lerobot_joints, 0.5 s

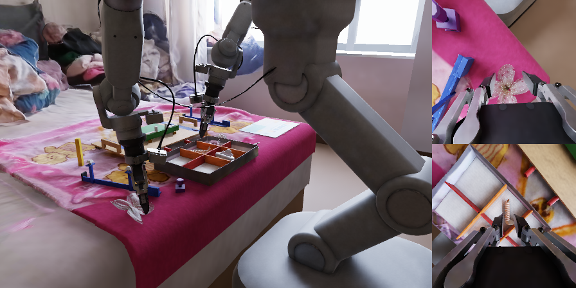R joints -154 -76 79 108 124 -16 40, 332 53 85, 17 20 -97, 75 -66 0, 24. L joints -15 -7 101 -101 21 -12 42, 184 448 16, -13 -3 -99, -79 60 9, 56. Camera -461 948 466, 59 -73 -33, -78 -63 0
{"right_j1.pos": -153.8, "right_j2.pos": -75.7, "right_j3.pos": 78.6, "right_j4.pos": 108.3, "right_j5.pos": 124.0, "right_j6.pos": -16.0, "right_j7.pos": 39.6, "right_grip.pos": 24, "left_j1.pos": -14.6, "left_j2.pos": -7.2, "left_j3.pos": 101.4, "left_j4.pos": -100.5, "left_j5.pos": 21.0, "left_j6.pos": -11.9, "left_j7.pos": 42.2, "left_grip.pos": 55}

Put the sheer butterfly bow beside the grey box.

{"right_j1.pos": -153.9, "right_j2.pos": -75.6, "right_j3.pos": 78.7, "right_j4.pos": 108.3, "right_j5.pos": 124.0, "right_j6.pos": -16.1, "right_j7.pos": 39.7, "right_grip.pos": 25, "left_j1.pos": -14.3, "left_j2.pos": -7.7, "left_j3.pos": 101.5, "left_j4.pos": -100.5, "left_j5.pos": 21.2, "left_j6.pos": -11.4, "left_j7.pos": 42.1, "left_grip.pos": 34}
